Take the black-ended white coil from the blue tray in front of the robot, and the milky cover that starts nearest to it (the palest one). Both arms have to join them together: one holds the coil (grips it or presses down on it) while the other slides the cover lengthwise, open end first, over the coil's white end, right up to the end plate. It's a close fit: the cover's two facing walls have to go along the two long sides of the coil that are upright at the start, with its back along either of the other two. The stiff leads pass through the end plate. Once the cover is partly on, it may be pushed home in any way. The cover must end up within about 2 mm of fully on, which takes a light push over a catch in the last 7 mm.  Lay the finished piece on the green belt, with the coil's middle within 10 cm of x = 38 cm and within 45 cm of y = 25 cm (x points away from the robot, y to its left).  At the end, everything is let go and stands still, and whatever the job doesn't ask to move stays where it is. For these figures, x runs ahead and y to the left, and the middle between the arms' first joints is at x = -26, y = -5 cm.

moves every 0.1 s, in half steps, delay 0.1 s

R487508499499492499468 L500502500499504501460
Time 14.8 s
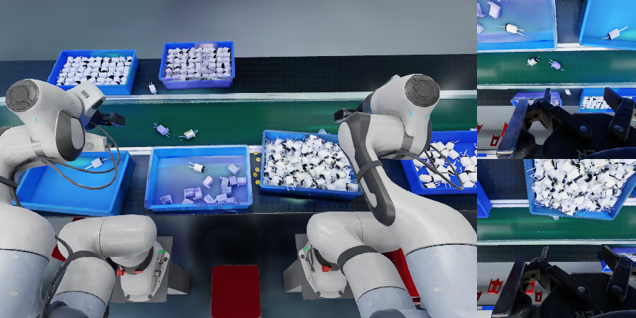C561 R590678384502588547400502500087e578634234 L392678380501589545400501499088e409633233

R475514497497486497468 L499506501499506501460
R438534494493466496469 L496514501496516504460
R404548491489448494487 L494520503494526506472
R367568488486428494500 L491528506490536507486
R342578485484416493500 L491534508489542508500
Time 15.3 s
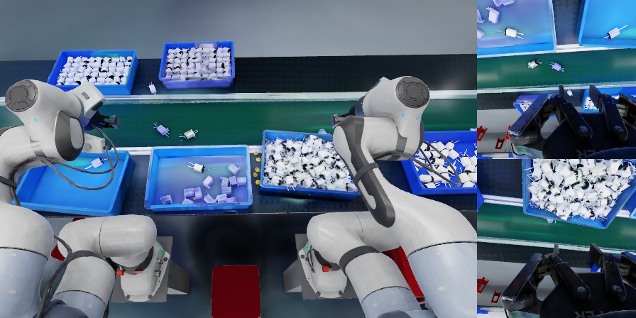C561 R583683383498590544401505484055e583634235 L391680380502590544400500506046e408632233

R330586485482410493500 L491536508487546510500
R329590487479406493500 L493534510486548511500
R330590491479406493500 L491532511486548511500
R330592494479406493500 L489528511486548511500
R332592495480406491500 L487526513486548511500
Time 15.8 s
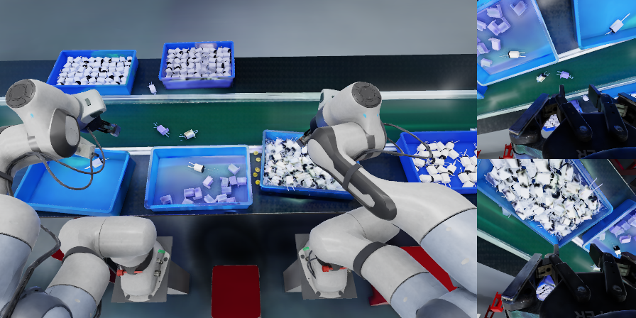C561 R553699378484595528427507432055e599627246 L390688381509593537405496532045e401628238

R332592498479408490500 L486524511484548513500
R332588498483408489500 L484524513484548513500
R330588499486408486500 L484526513486548514500
R332590498493408484500 L484526513487548513500
R332592495497410483500 L484528513486548511500
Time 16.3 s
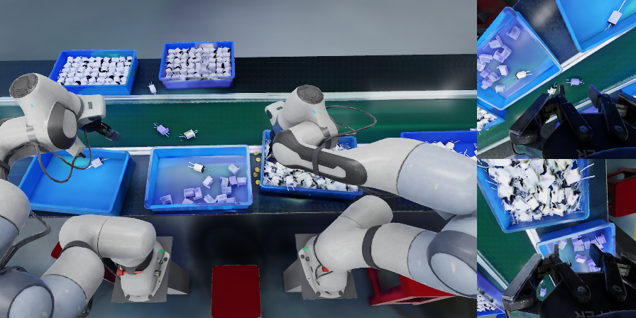C561 R523716373482598507479503402055e598613275 L388695382511596527419494558045e394623245

R330592494500410483500 L483526511486548511500
R329592490500410483500 L483526511484548513500
R328594488500410483500 L482526513486548514500
R326594490501410484500 L483526514486548514500
R335600492501416484500 L483528514486548514500
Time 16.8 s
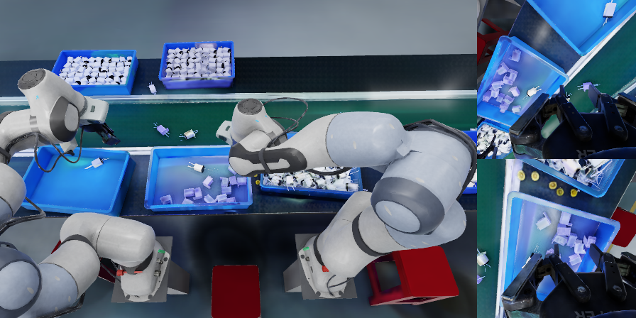C561 R494732368491600500537503407055e576608300 L386701383512598516439494579045e390619253

R344602494501422487500 L482528513484548513500
R367606497501434490500 L482528513484548513500
R385606501503442494500 L480526511486546511500
R412592505503454497500 L482520513489540511500
R432576508503464497500 L483516511490534510500
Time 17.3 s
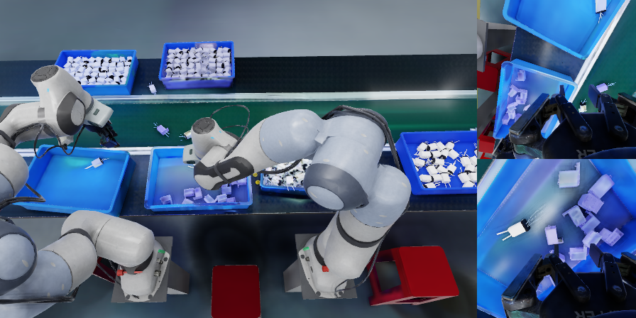C561 R469751365499600499574500433055e549614313 L384708384509599506463497593045e387615262

R453548510504476499500 L486508508491524508500
R469526511503484500500 L487500507494518506500
R480508511504490501500 L490496507496512504500
R487498510504494501500 L491492506497508503500
R490494507504496501500 L492492503497506503500
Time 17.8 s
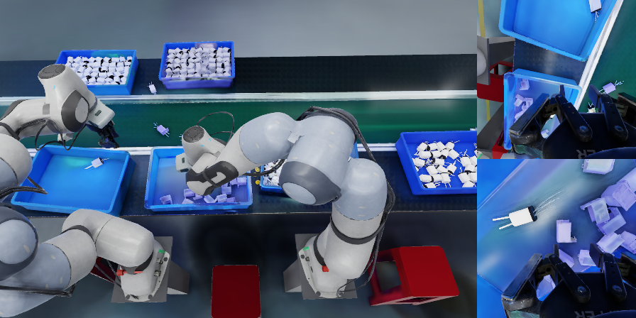C561 R463760365501600499582499442055e539620317 L383711385507600502474499596045e387614267

R493496507 L492492503497506503500
R494496506 L493492504
R494496506 L496496504
R494496506
R496498501
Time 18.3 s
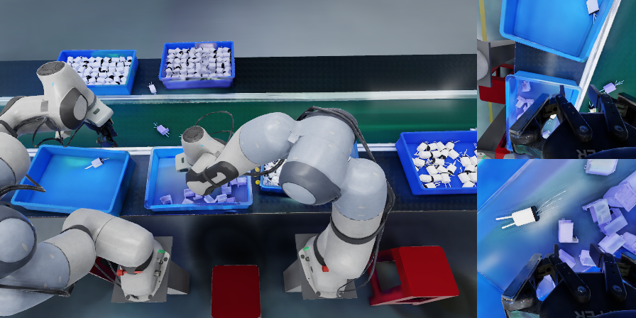C561 R462760365500600499582500443055e539620317 L382710385506600501476500597045e386614268

hold
hold
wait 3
R503504506
R506510509
R506512509499502499500
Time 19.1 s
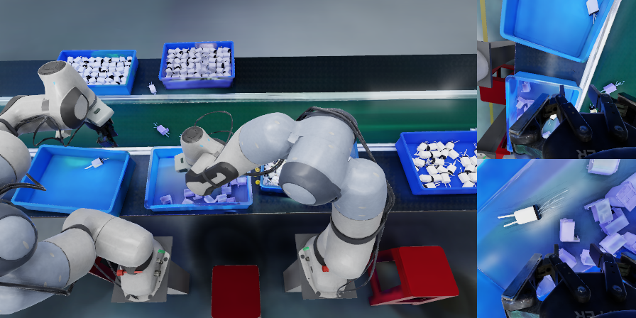C561 R462759365500600500583500444055e539620317 L382710385505600501476501597045e386613269

R506516509
R506520509500504500500
R503524508
R503524508
R503524506
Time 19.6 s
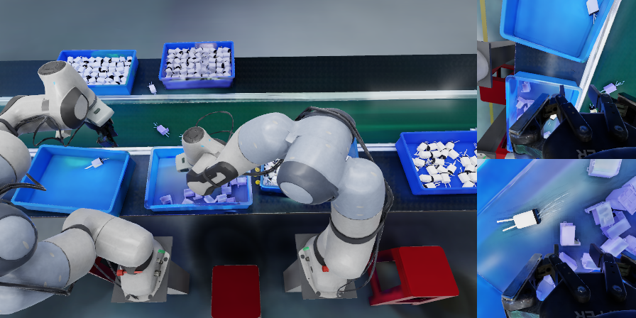C561 R463761367500600501582500443055e539620318 L382710385505600501476501597045e386613269

R503524506
R501524504
R501520504
R501522504
R501522504
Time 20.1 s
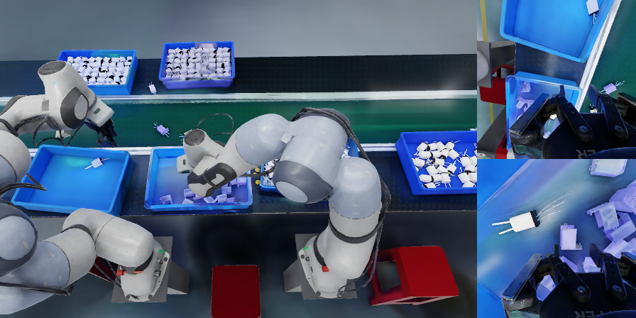C561 R463765367500600501582500443055e536622319 L382710385505600501476501597045e386613269

R500524503
R500520503
R500522503
R500522503
R499518504
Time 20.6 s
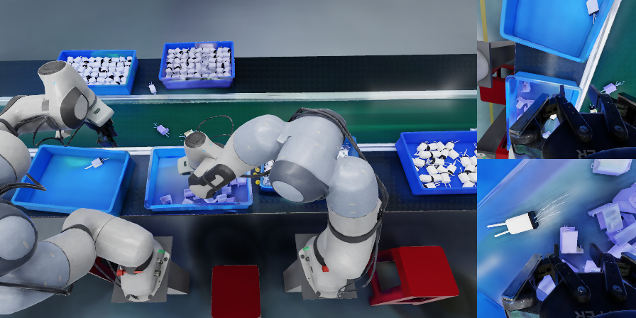C561 R463768367500600501582500443055e535623320 L382710385505600501476501597045e386613269

R499514504
R499508504
R497506503
R499504504
R497504503
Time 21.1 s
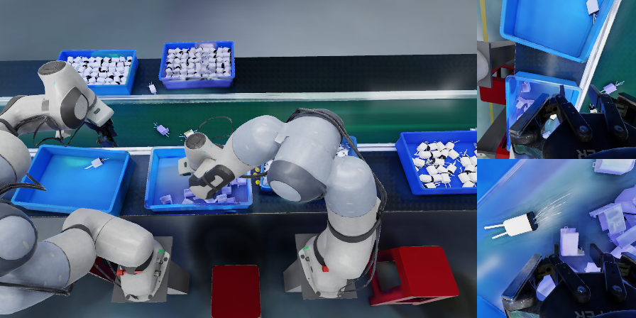C561 R463769367500600501582500443055e534624320 L382710385505600501476501597045e386613269

R499504501
R497504497
R499502496
R499500496
hold
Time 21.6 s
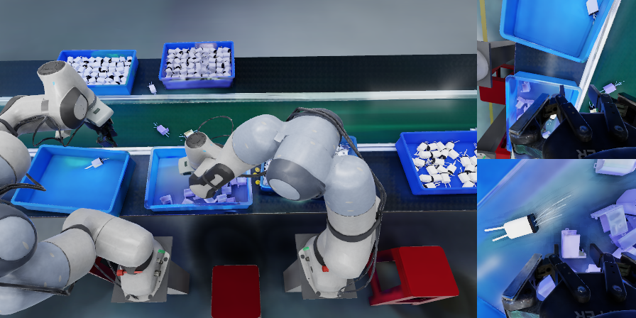C561 R463770368500600500582500442055e534625321 L382710385505600501476500597045e386613268

hold
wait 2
R500498500500502500460
R500498500499502499460
R500498500499502499460
R501498499499502499461
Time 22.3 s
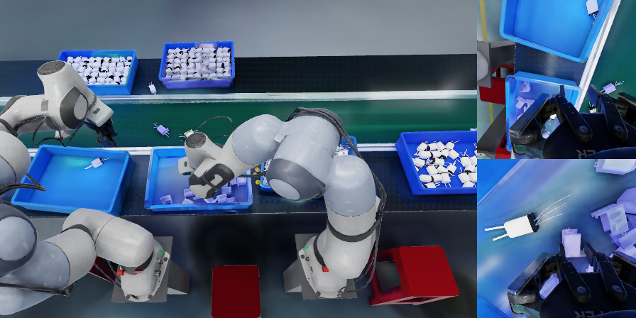C561 R463770368500600501582500442038e534625321 L382710385505600501476500597045e386613268

R503500497499500499461
R503500497499500499461
hold
hold
hold
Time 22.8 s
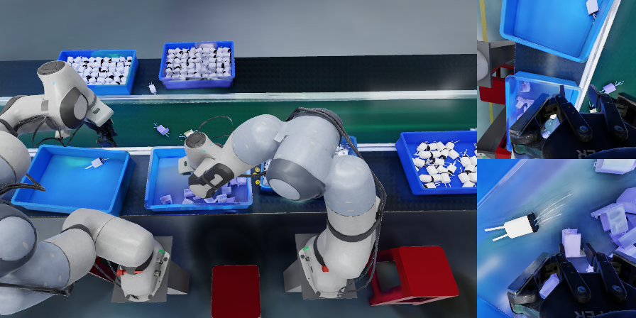C561 R463770368500600500581500442038e534625321 L382710385505600501476500597045e386613268

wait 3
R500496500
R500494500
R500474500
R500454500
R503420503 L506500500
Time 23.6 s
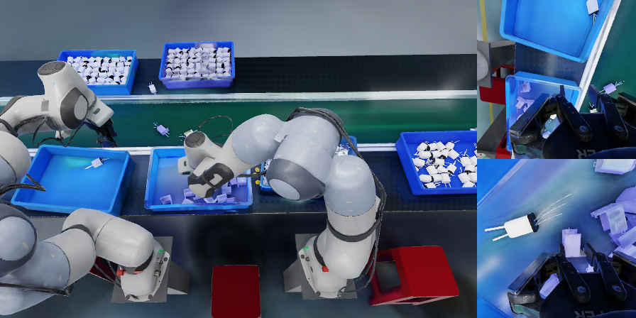C561 R463769368501600500581499442038e535624321 L382710385505600501476500597045e386613268

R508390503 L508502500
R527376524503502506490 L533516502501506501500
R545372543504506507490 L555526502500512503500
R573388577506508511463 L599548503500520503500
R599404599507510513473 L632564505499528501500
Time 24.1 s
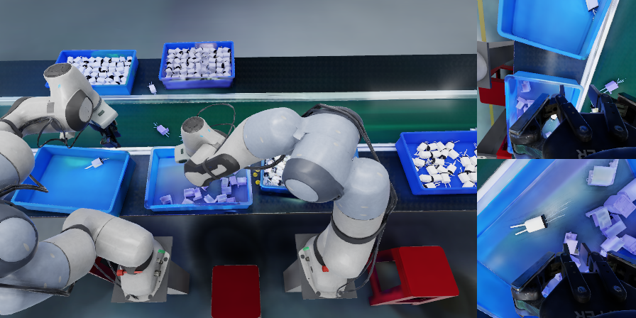C561 R463752372499600500580501439021e542618318 L386712385504600502480499598045e387613269

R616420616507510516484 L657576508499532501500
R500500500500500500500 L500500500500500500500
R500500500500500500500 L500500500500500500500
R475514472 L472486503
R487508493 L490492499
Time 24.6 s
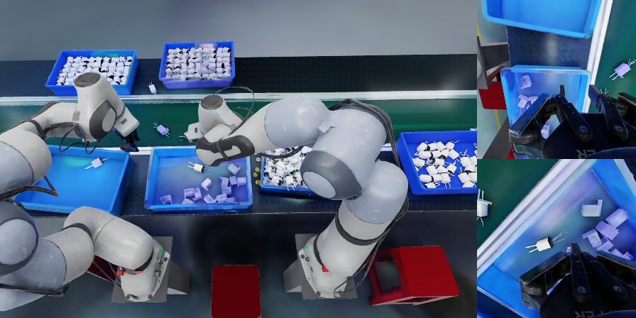C561 R472743384494600502577505436000e551614317 L399718385504600503490497599045e387613270

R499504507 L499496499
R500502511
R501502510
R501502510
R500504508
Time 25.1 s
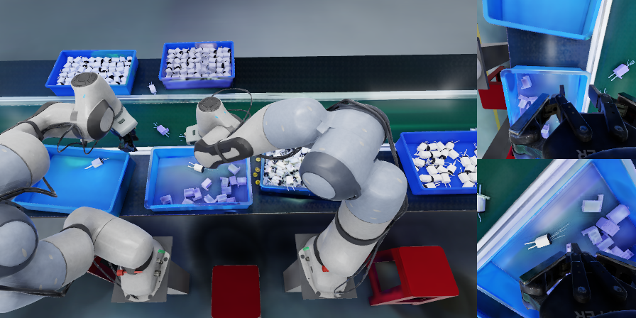C561 R471743383494600501577505436000e551615317 L398718385504600504491497599045e387613270

R499504507 L500496503
R499504504 L500496503
R499502504 L499496504
L499496504
hold
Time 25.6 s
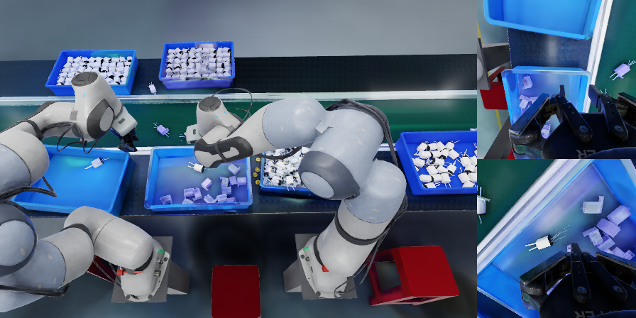C561 R471743384494600502576505436000e550615317 L398718385504600503491497600045e386613270

hold
hold
hold
hold
hold
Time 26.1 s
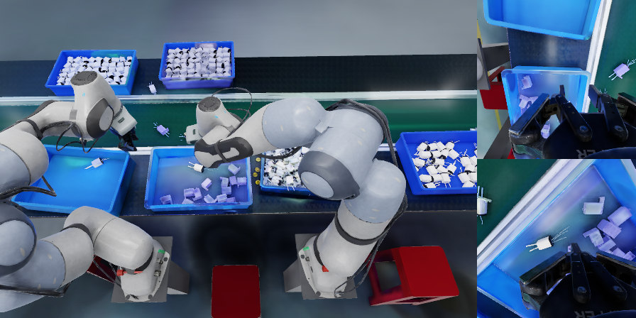C561 R471743384495600502576506436000e550615317 L398717385504600503491497600045e386613270

R496504490500500500540
R493510484499500499540
R482522465499502496540
R473534448499502496540
R465544436497502494527
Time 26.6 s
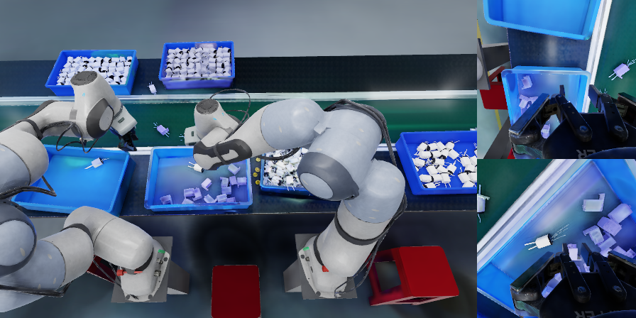C561 R470744382495600502576505436028e549615317 L398717385504600503491497600045e386613270

R465548433497502494514
R469546441497502494500
R480530463
R485526473
R487522482
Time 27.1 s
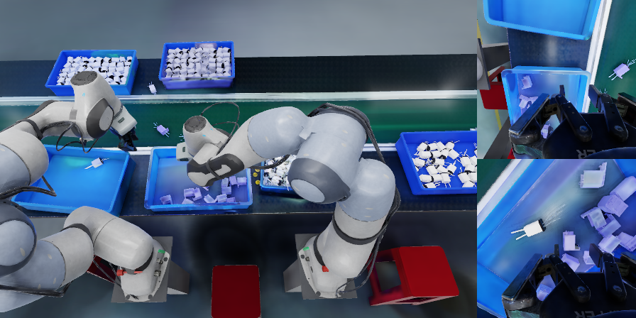C561 R464752371499600501575501434055e544618317 L398717385504600503491497600045e386613270

R487520482
R487520482499502499500
R487520482
R489514486
R490514487
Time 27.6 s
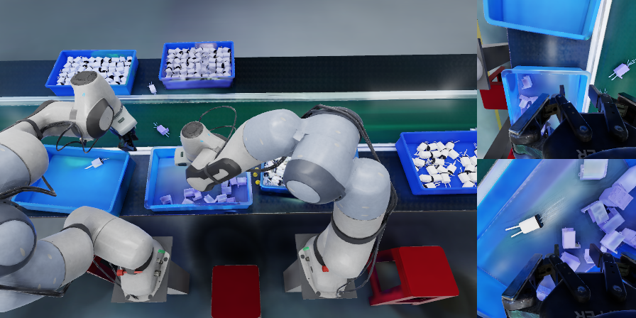C561 R462756368500600501575501434055e542619317 L398717385504600503491497600045e386613270

R490514490
R493516490
R492514491
R493512493
R494508494
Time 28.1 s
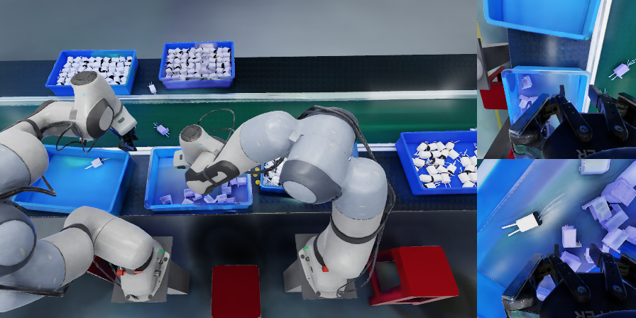C561 R461758367500600501575501434055e540620318 L398717385504600503491497600045e386613270

R494504494
R496502496
R496500496
R497500497
hold
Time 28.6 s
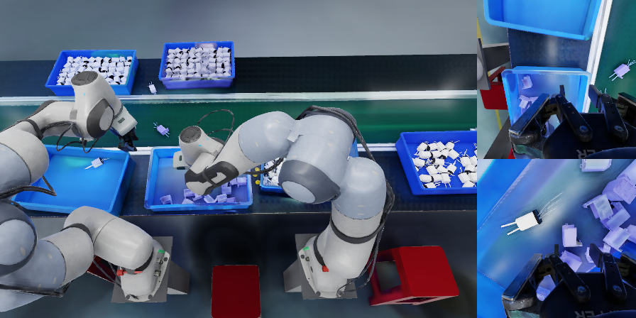C561 R461759366500600501575501434055e539620318 L398717385504600503491498600045e386613270

hold
hold
hold
hold
hold
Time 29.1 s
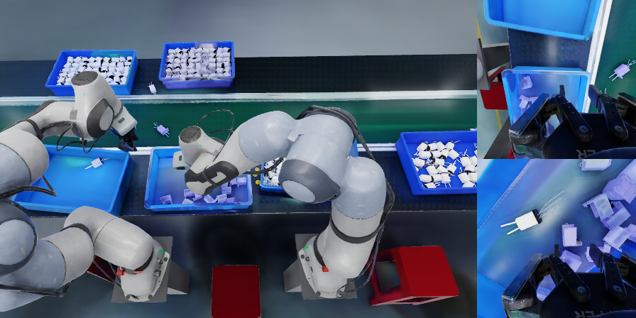C561 R461759366500600501575501433055e539620318 L398717385504600503491498600045e386613270

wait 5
R501506496500496500500
R503512494500494500500
R503512494499494499500
R504516496500494500500
R504518496500494500500
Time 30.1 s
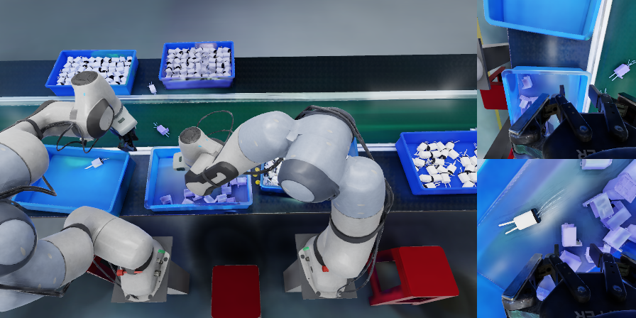C561 R461760366501600501575500434055e539621319 L398717385504600503491498600045e386613270

R503520497499492501500
R504518496499492501500
R504518499499494501500
R504518499
R504520499
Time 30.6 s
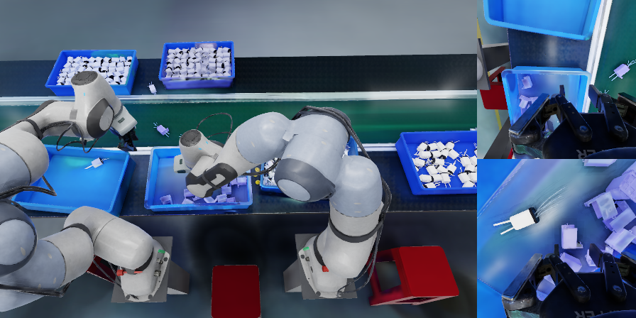C561 R461763365501600500576500435055e537622320 L398717385504600503491498600045e386613270

R504516499
R504518499
R503518500
R503518500
R503516500
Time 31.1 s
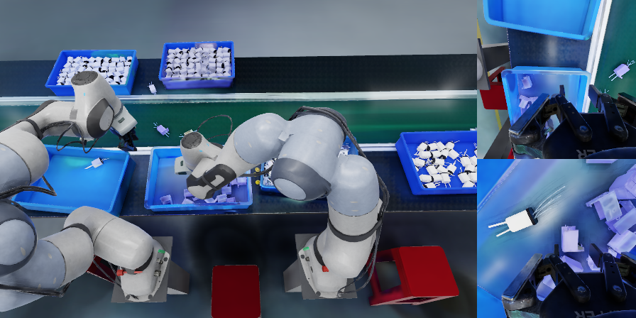C561 R461767365501600500576500435055e536623321 L398717385504600503491497600045e386613270

R503516500
R503516500
R501510501
R501506501
hold
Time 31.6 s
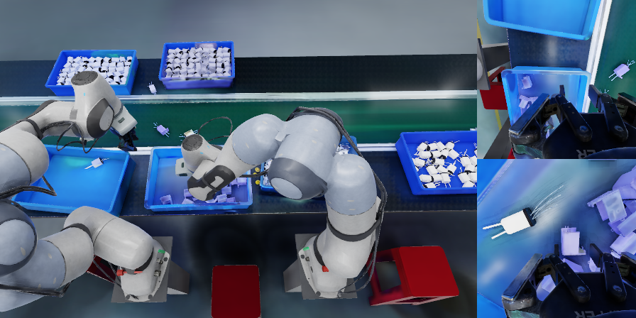C561 R461769365501600500576500435055e534624322 L398717385504600503491497600045e386613270

hold
hold
hold
hold
hold
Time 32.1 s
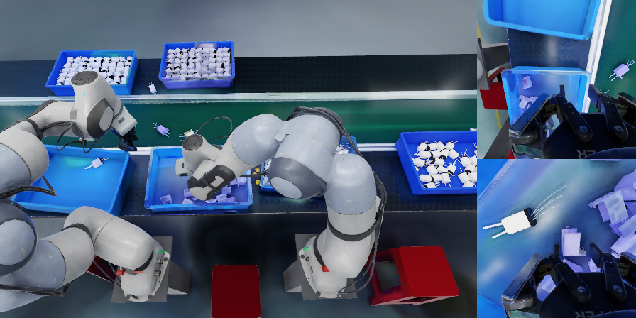C561 R461770365500600500577500437055e534625322 L398717385504600503491497600045e386613270

hold
hold
hold
R501500499500500500460
R501500499500500500460
